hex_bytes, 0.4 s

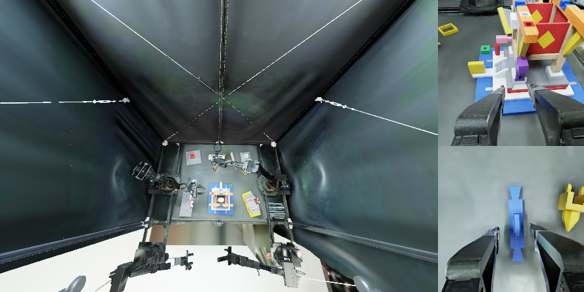R -7 1202 450, 3 86 50, 100 1 -8, 33. L -111 1095 107, 94 31 -10, -8 -6 -99, 26. Camera 1234, 1 90 43, 100 -1 0

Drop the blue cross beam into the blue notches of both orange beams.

7E48098287F98018007BF800800800800800800949
